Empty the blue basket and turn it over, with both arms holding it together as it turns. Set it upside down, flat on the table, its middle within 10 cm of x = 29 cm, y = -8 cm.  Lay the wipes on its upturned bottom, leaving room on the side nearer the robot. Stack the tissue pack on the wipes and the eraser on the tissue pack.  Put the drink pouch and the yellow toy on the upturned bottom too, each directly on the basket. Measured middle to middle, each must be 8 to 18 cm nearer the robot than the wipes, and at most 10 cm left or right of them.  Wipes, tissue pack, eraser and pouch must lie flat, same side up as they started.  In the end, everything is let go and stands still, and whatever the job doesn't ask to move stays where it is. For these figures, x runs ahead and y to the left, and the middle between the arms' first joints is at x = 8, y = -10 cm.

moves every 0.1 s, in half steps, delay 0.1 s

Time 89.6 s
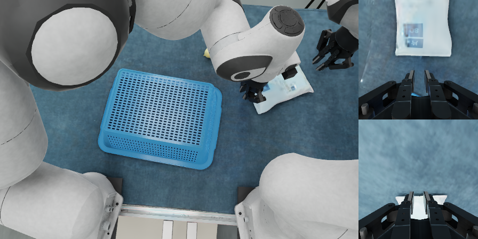C573 R608693351481598492537499407018e585550278 L551694327501600500534499406017e466556295

R500494498
R498494498 L498494502
R498494496 L498496500
R498494496 L498496498
R498494496 L496496498
R498494496 L496496498
R498494496 L496496498
R498496496 L496496498
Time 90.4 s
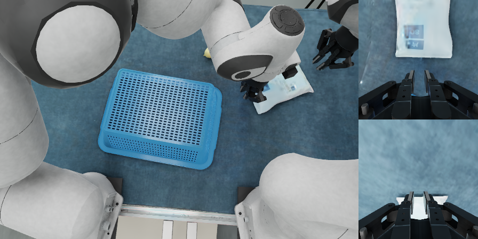C573 R609692352481598492537499407018e585550278 L551694328501600500534499406017e467557295

R498498494 L496496498
R498498494 L496496498
R498500494 L496496498
R498500496 L496498498
L496500496
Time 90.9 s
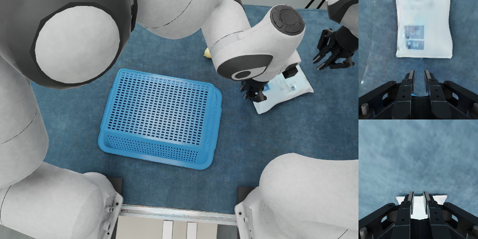C573 R608692351481598492537499407018e585549278 L551693328501600500534500406017e466557295

L496500496
hold
hold
hold
hold
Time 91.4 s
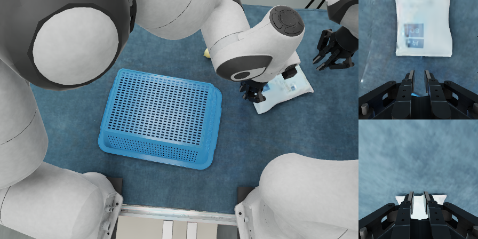C573 R608692351481598492537499407018e585549278 L551693328501600500533500406017e467557295

hold
R500518494500502502500 L508516497500502500500
R501532488 L512530495
R501540486502504502500 L516536493500504500500
R501546492 L518544497
R502548496 L518548501
R500544502 L517546507
R502540506 L517540511
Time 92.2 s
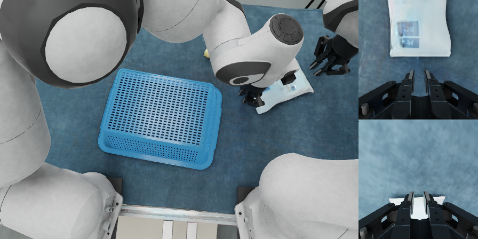C573 R607697348481598492536499407018e586550279 L551698326500600500531500405017e468558296

R503536508 L519536511
R505530508 L519530511
R505528508 L519528511
R505526508 L519526511
R505526508 L517526511
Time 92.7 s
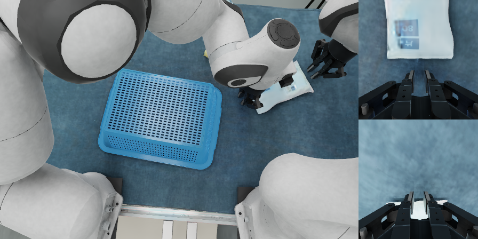C573 R607700348481598492536499407018e587552281 L551701326500600500531500405017e469560298

R505526508 L517528511
R505526508 L517528511
R507524510 L517526509
R507520510 L517522509
R507518510 L515520509
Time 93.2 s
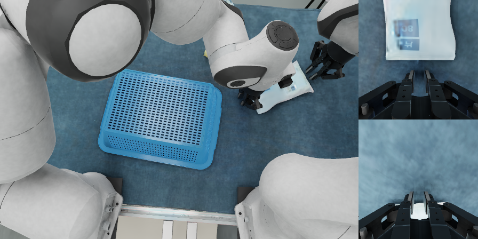C573 R607702348481598492536499407018e588552282 L551702326500600500531500405017e470561299

R507516510 L515518511
R507516510 L515516511
R505516510 L515514509
R505512508 L510512505
R503506508 L508512503
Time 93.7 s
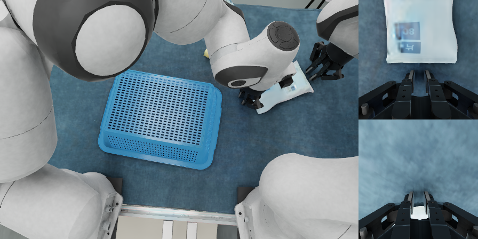C573 R607703348481598493535500406018e589553283 L552703327500600501532501405017e471562299

R502504506 L508512503
R502504506 L508512503
R500500506 L508506503
R500494506 L510500503
R496494504 L512500505
R492494501 L514500505
R486496495 L516500505
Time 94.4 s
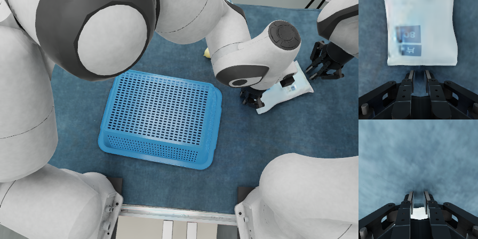C573 R608703349481598493535500406018e589553283 L554703327501600501532500405017e471563300

R479496493 L516500505
R475494490 L519502507
R471494488 L517502507
R467494484 L517500507
R463494483 L515500507
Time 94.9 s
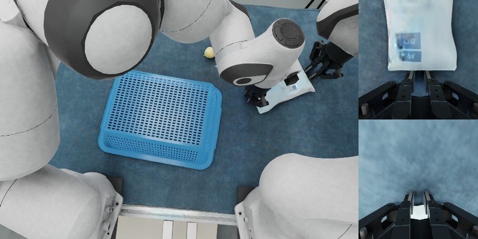C573 R607703349481598493535500406018e589553283 L557703328502600501532500405017e473564301

R461494481 L515502507
R458494479 L513500507
R458494479 L512500505500500500500
R460492479 L510498505
R462484479 L510490505500500496500
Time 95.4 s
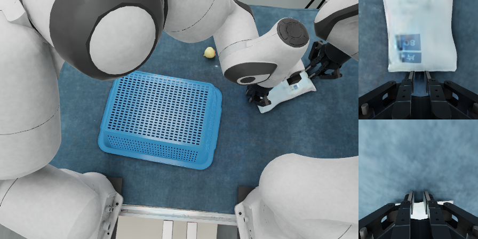C573 R606703349481598494535501406018e588553283 L558703329501600501532500405017e473565301

R462476479 L510482505
R464456478 L510462505503500490500
R464438478 L510442505505500486500
R464406476494498504500 L510406505507500481500
R462382471494498504500 L506378500506500477500
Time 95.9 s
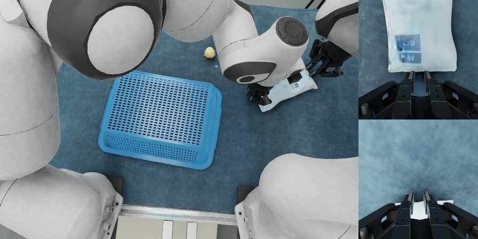C573 R607699350482598495535502406018e586551280 L559700330504600502532501405017e471562299

R462362469492498505500 L504352498505500482500
R460350467492498505500 L502338498505502488500
R457348465492498505500 L500332498505504492500
R457350463492498505500 L500332496504504496500
R457394461492498507500 L500376494504504496500
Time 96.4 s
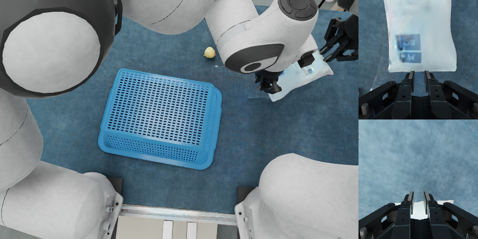C573 R607674352482598496535502406018e577544268 L559677330511599503533499406017e463553290

R457440459492498507500 L500420494504504498500
R457478459490498507500 L500458494
R459500459490498507500 L501478492
R461504461490498507500 L504484494
R461504463490498507500 L506484496
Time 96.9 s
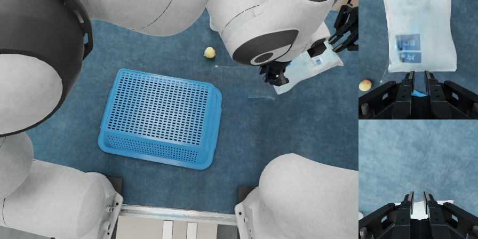C573 R606666351482598496535503406018e572541262 L559669330510599505533502406017e460548283

R461502465490498507500 L506482496
R461502465490498507500 L506482498
R435500456490504507500 L476482496498506494500
R408500450490508507500 L448480496498512494500
R404498451490508505500 L444480496500512496500
R392494445492510503500 L430478497504514496500
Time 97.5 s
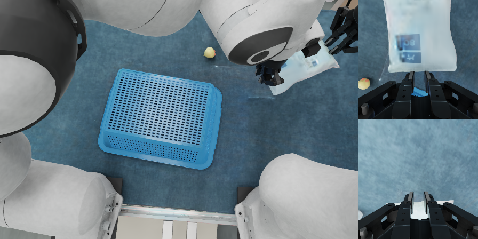C573 R602667350480598496533503406018e571541261 L553669330510600502530499405017e458546281

R386490442494514500500 L423476495506516494500
R387490440494516500500 L425478493506516494500
R381492438494518500500 L417478496508518493500
R377492436496518500500 L415478494508518495500
R385494438496518500500 L423480495510518495500
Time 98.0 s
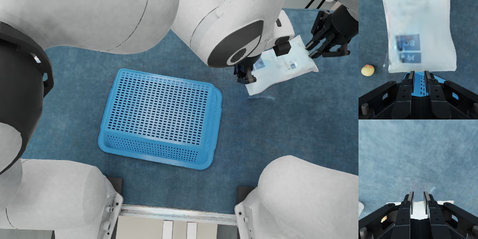C573 R587667346478598496526502403018e565539255 L538669330511599499522496402017e455542269

R383496436496518498500 L421480496510518495500
R381496436496520498500 L419480496510518495500
R387496440496518498500 L428482497508518495500
R383498438496518498500 L426480497508518495500
R383498436494518498500 L425480493506518496500
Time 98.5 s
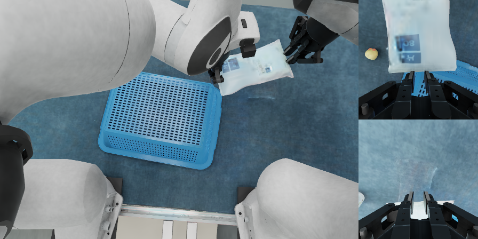C573 R571666342478598499516503401018e558539247 L521668330511599499512498401017e453540255

R391498437494518498500 L435480491506516496500
R387498438494518498500 L433480489504516496500
R385500438496518498500 L431480489504518496500
R393500439496516498500 L439480486504518494500
R391500439496518498500 L439480486502518494500
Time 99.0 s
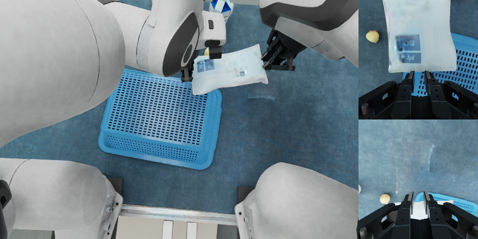C573 R555665337477597500506502400018e552539239 L503668331510600499502499400017e451540246

R389500440496518498500 L437480484502518494500
R396500443498518498500 L445480486502516494500
R394500443498518498500 L445482484502516494500
R392500443498518498500 L443482484501518492500
R398500445498516498500 L451482483501516492500
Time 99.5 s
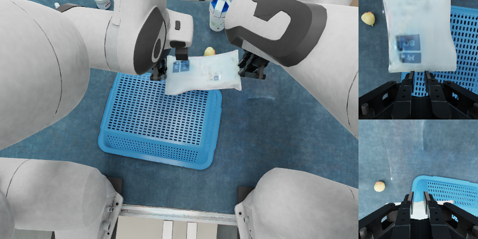C573 R539665332477597502496501400018e549541231 L487668331509600499492499400017e448540240

R396502447498518498500 L447482484501518492500
R392502447498518498500 L445484484500518494500
R396504449498518498500 L451484485500518494500
R398520451498518498500 L453500485500518496500
R400538453500518498500 L457518487500518496500
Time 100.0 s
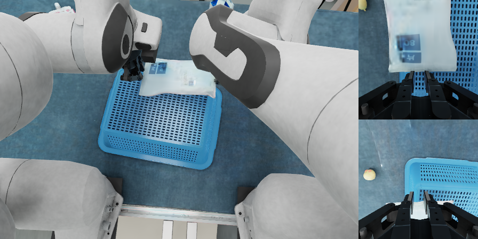C573 R524666326478598504487501401018e547542225 L472668331511599498483500401017e446540236

R419538460498514500500 L473520486500516496500
R440538470498510500500 L493524488500510496500
R459534481496506502500e492496525 L511524491500508496500
R469528486498506502500e492496525 L522522492500506496500
R473524490 L524520492498504496500
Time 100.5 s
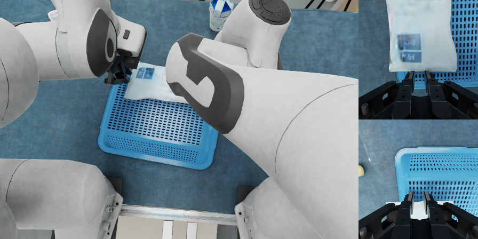C573 R517672322479598505481501402018e546542226 L466672330510599498478501402017e445540238

R477518492 L521516490
R481514493 L519512491
R485512493 L515510491
R491510493 L509508491
R497508492 L506508494
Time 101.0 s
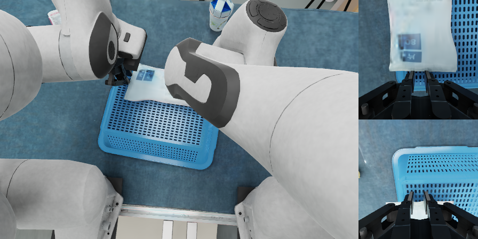C573 R517675322479598505480500402018e546542229 L465674331510599498478500403017e445539241

R503506492 L500506494
R511506491 L492506495
R519504491 L486504497
R531504488 L478504498
R541502487 L470502498
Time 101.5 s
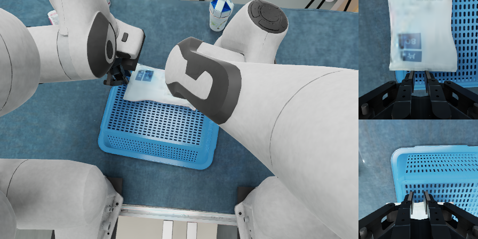C573 R517675322478597505480500402018e546542229 L464675331511599498478500403017e445539241

R545490485e485514451 L466490498e511504481
R547478483e481520431 L464478499e514506469
R545448481 L468450496
R543424481 L475424492
R539434483 L483434487
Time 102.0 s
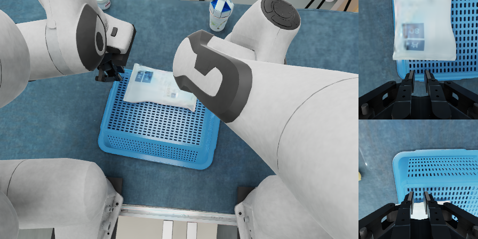C573 R520671321476597504480499402018e546543224 L460671333512599497478500402017e445540239

R535456484501498492500 L487454485
R531480482499500492500 L487478481
R529496480497502492500 L486494479
R529504480495502492500 L486500479
R529506482495502492500 L486502479
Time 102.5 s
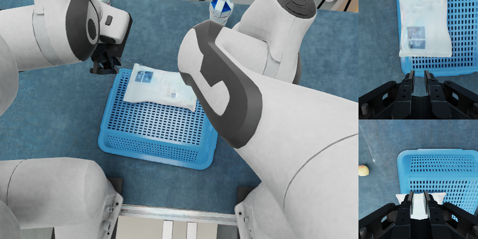C573 R521665321476597505482501402018e545546215 L459665333512599498478501403017e446541233

R525502484498502494500 L489500483
R517500491 L493500486
R508498493 L497498492
R502498498 L502498496
L502500498
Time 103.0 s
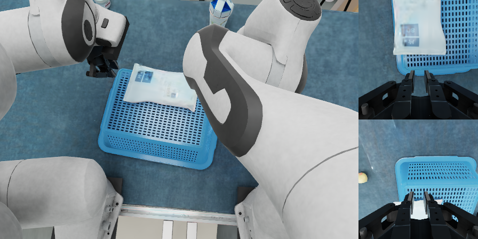C573 R525665319479598505481500402018e544547213 L458665331512599497477500403017e446541231

hold
R496502500
R496502500
R496502500
R496502500 L502500504
R496502500 L502500502
R496502500 L502500502
R496502500 L502500502
R496502500 L502500502
R496502500 L502500502
L502500502
L502500502
hold
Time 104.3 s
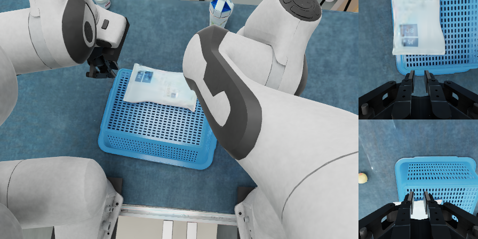C573 R525665319479598504481500402018e544547213 L458665331512599497477500403017e447542230

hold
R498498504
R500488522502494500532 L489488517500506500540
R501478542502488498532 L476474532502510500540
R505492566504480498529 L460484553502518500540
R508510584504472498521 L445498566502524500540
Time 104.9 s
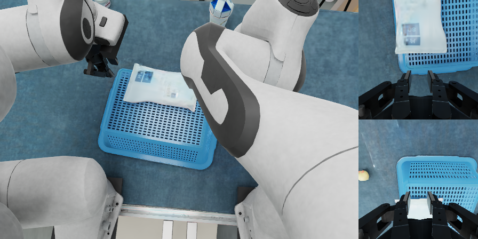C573 R524663322480598505486502401038e544546217 L456662334512599499473502404036e446541233

R511530595504468498512 L435516573500528502540
R509534576502474500500 L448522560500522502540
R505536568500476500500 L446528564502524504532
R502534562500476498500 L445532570504526506524
R503530564502474496500 L437532579505530508516
